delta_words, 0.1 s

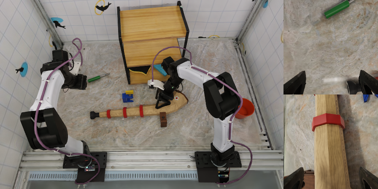R 45 868 445, -52 79 -32, 4 40 92, 72. L -339 795 509, 2 94 34, 100 1 -8, 69. Camera 951, -3 87 49, 100 4 0

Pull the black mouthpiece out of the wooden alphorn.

R left 4 down 6 near 3 tipnear 2 open 1 L up 1 tipaway 0 open 1
